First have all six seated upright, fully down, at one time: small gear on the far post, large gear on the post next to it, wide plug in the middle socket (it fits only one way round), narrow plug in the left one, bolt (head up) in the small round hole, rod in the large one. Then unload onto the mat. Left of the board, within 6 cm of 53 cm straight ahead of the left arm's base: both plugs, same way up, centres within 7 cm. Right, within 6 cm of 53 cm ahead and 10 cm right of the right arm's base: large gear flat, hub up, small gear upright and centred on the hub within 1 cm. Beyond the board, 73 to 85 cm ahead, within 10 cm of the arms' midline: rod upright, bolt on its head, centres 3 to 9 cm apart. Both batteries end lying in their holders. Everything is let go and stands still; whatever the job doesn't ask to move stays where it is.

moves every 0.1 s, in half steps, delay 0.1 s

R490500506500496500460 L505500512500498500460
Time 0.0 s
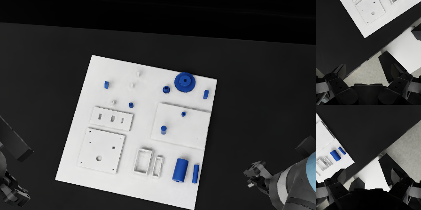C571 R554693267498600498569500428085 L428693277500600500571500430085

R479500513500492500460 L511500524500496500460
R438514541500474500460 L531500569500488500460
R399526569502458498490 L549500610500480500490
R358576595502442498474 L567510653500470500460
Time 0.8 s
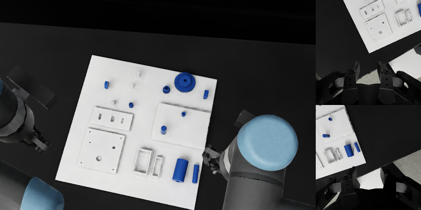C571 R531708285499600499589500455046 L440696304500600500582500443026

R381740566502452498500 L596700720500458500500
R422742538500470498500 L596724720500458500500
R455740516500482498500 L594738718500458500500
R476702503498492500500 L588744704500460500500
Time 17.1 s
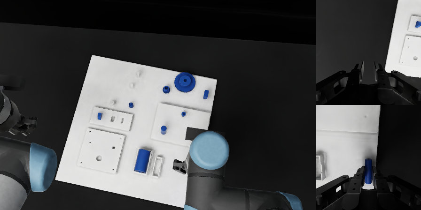C571 R523761291500600499599500484013 L416730312500600501600500492021

R333468530502510498490
R351490527500508500490
R379508520500506500490
R421512514
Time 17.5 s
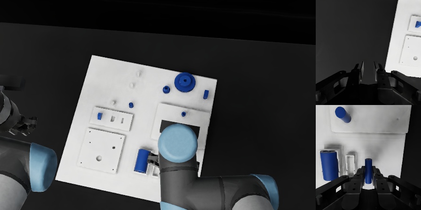C571 R506758295500600500598500481013 L416730312500600501600500492021

R452510508
R474506505
R486500503
R490498502
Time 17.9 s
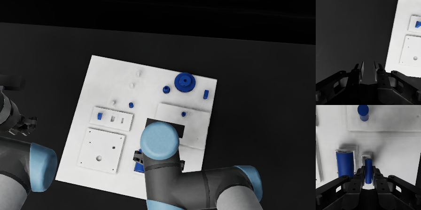C571 R501760295500600500598500480013 L416730312500600501600500492021

R494498502
R496498502
hold
hold
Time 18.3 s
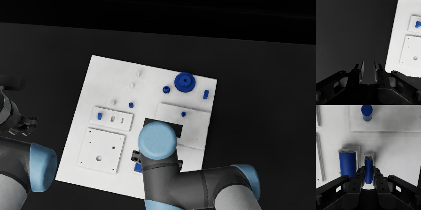C571 R500760296500600500598500480013 L416730312500600501600500492021

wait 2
R502504500
R502508502
R502510502
R502512500
R502510500
R502508498
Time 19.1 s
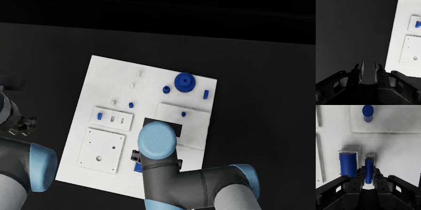C571 R499760296500600500598500480013 L416730312500600501600500492021

R504506498500502498514
R504504498500502498507
R504504496500502498507
R502504496500500500507
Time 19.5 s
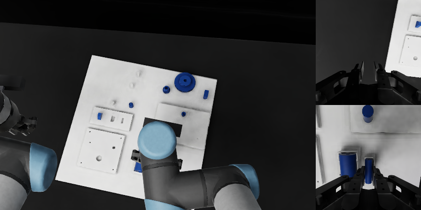C571 R500761296500600500598500480019 L416730312500600501600500492021

R502488498
R502474502
R508430538
R513388573
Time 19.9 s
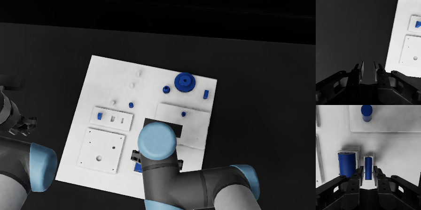C571 R500760296500600500598500480020 L416730312500600501600500492021

R522392621500500500511
R529410657500500500511
R527460645500500500511
R524508621500500500511
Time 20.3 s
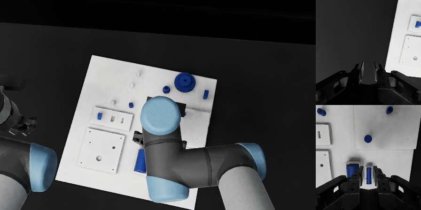C571 R502748310500600500598500480029 L416730312500600501600500492021

R516524581
R510524550
R507516528
R505506516
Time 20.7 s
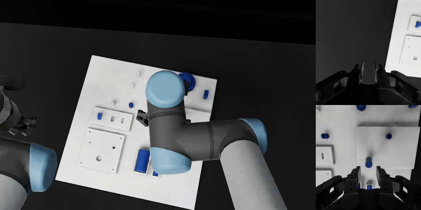C571 R504751319500600500598500480031 L416730312500600501600500492021

R504502510
R502498506
R502498504
R502498504
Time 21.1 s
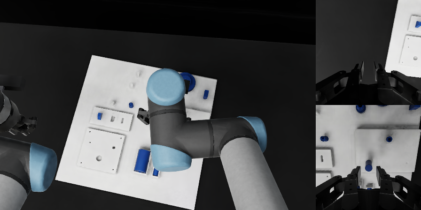C571 R504751320500600500598500480031 L416730312500600501600500492021

hold
hold
hold
hold
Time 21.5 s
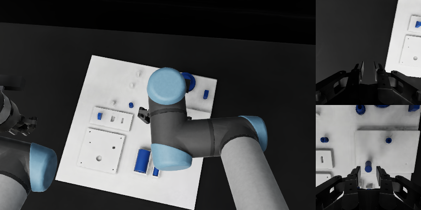C571 R504751321500600500598500480031 L416730312500600501600500492021

hold
R500510498
R500522498
R500542498
R500562498
R500560496
R500552496
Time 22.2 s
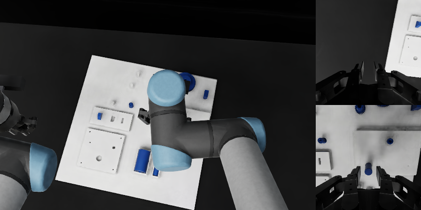C571 R504756321500600500598500480031 L416730312500600501600500492021

R500536496
R500522496
R500512496
R500508496
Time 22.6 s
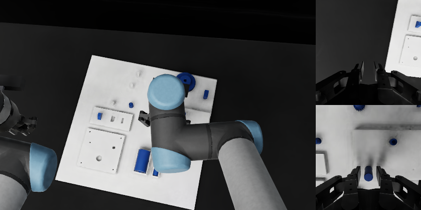C571 R504760321500600500598500480031 L416730312500600501600500492021

R500504496
R500502496
hold
hold
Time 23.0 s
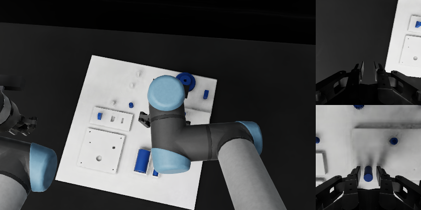C571 R504761320500600500598500480031 L416730312500600501600500492021

hold
hold
hold
R500498502500500500469
R500498502500500500469
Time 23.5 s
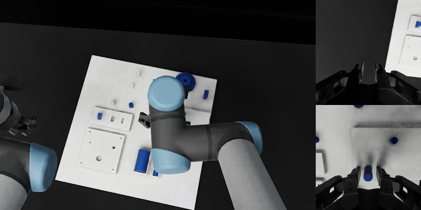C571 R504761320500600500598500480031 L416730312500600501600500492021

R500498502500500500469
R500498504
R498482506500498500483
R498466506500498500486
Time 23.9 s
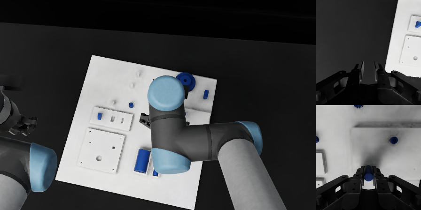C571 R504761320500600499598500480014 L416730312500600501600500492021

R486450499502498500486
R472438493502500500486
R425448471
R378462452
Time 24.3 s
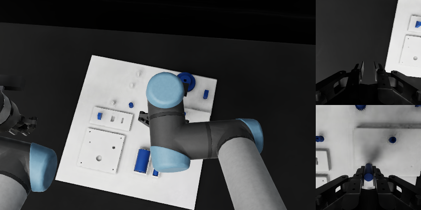C571 R502755320500600500598500480014 L416730312500600501600500492021

R337476434
R308486421
R298494413
R294500410
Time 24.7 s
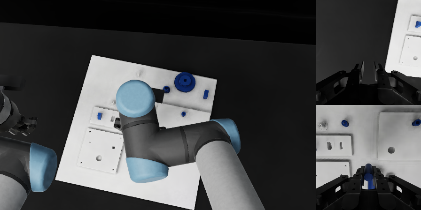C571 R483752312500600500598500480014 L416730312500600501600500492021

R330522424
R365542436
R412540458
R447534474
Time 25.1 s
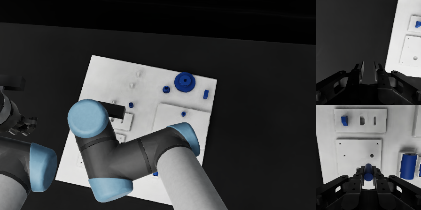C571 R463755303500600500598500480014 L416730312500600501600500492021

R471522487
R486514493
R494508496
R496506498
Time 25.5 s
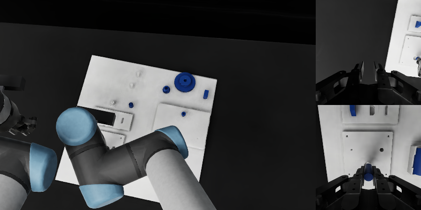C571 R460757302500600500598500480014 L416730312500600501600500492021

R498504500
hold
hold
hold
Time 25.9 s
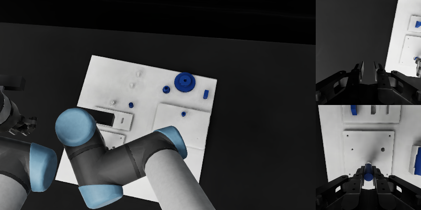C571 R460757302500600500598500480014 L416730312500600501600500492021

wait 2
R500502500
R500506498
R500508498
R500510498
R502512498
R502512498
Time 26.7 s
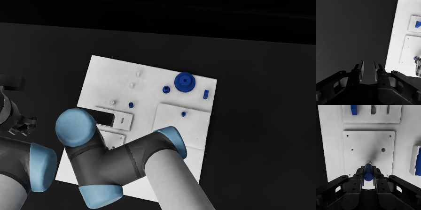C571 R460758302500600500598500480014 L416730312500600501600500492021

R502510498
R502508496
R502506496
R502504496
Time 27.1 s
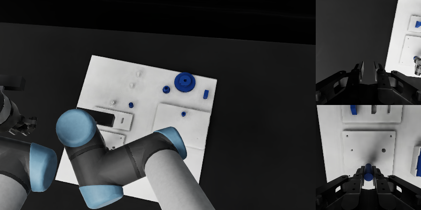C571 R460759302500600500598500480014 L416730312500600501600500492021

R502502498
R502502498
R502502498
R502502498
R502498496
R502492496
R502492496
R502494496
R500496498
R500500498
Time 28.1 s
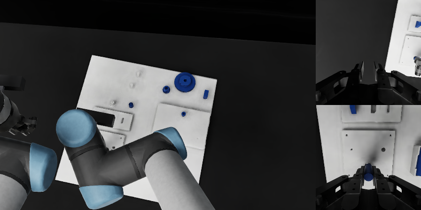C571 R460759301500600500598500480014 L416730312500600501600500492021

R500502500
R500504500
R500504500
R500504498
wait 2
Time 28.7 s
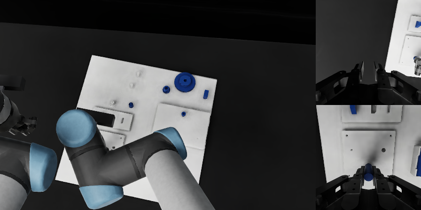C571 R460759301500600500598500480014 L416730312500600501600500492021

R502502498
R500504498
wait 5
R500504500
R500508500
R500508500
R500506500
hold
hold
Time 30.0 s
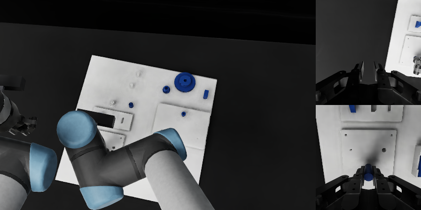C571 R460761301500600500598500480014 L416730312500600501600500492021

R500500500500502500514
R500500500500502500513
R500484500500502500513
R500470500500500500513
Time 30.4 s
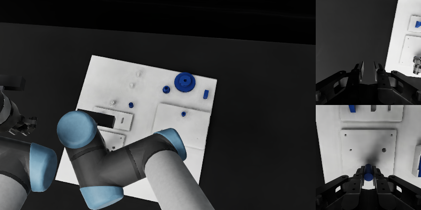C571 R460761301500600500598500479019 L416730312500600501600500492021

R504426502500500500509
R506384506
R539380526
R574386545
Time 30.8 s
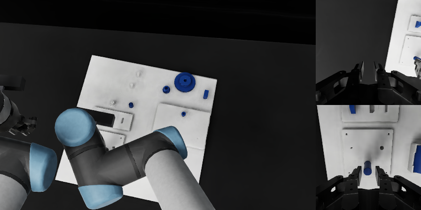C571 R460753301501600499598499480027 L416730312500600501600500492021

R621416570
R658444591
R685464603
R701478611
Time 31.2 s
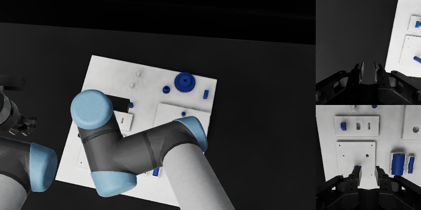C571 R472745308501600499598499480027 L416730312500600501600500492021

R710488614
R714496616
R703536611
R691574603
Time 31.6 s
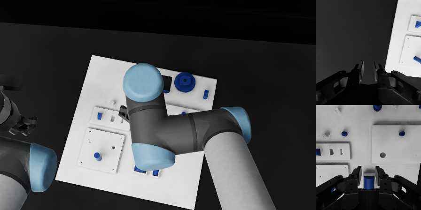C571 R499744322500600499598499480027 L416730312500600501600500492021

R646584579
R605584557
R564558535
R535536522
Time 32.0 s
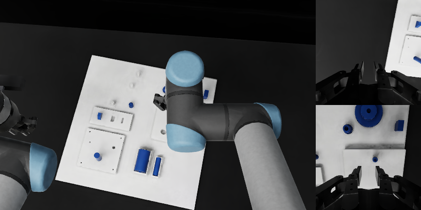C571 R516754331500600500598500480027 L416730312500600501600500492021

R519518511
R510508508
R506502506
R506500504
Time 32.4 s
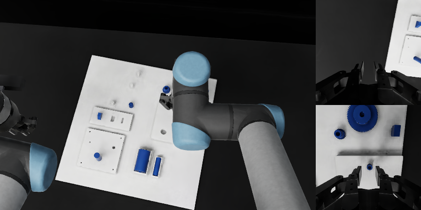C571 R518757332500600500598500480027 L416730312500600501600500492021

R504498504
R504498502
hold
hold
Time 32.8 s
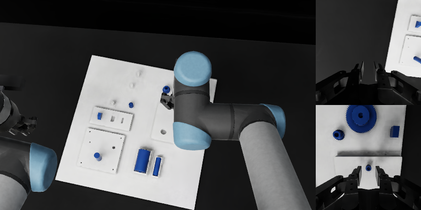C571 R518757332500600500598500480027 L416730312500600501600500492021

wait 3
R498510500
R498520502
R498526502
R498530500
R500524498
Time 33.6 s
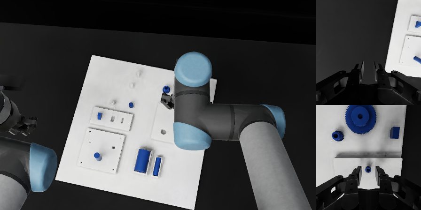C571 R518759333500600500598500479027 L416730312500600501600500492021

R500518498
R500512498
R500508498
R500506498
